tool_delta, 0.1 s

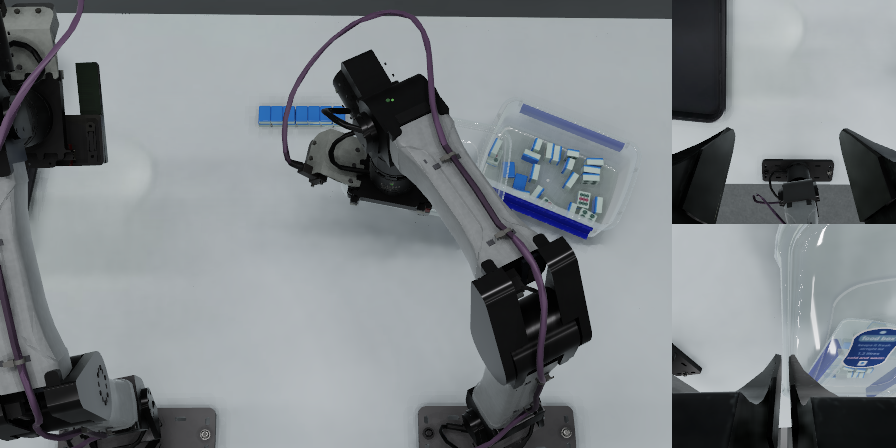R 104 1074 389, 2 100 -1, 21 1 98, 6. L -301 894 392, 0 88 48, 100 -1 2, 87. Camera 1200, 0 95 32, 100 0 0

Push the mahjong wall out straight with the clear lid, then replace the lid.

R465517497493504504494 L500500500
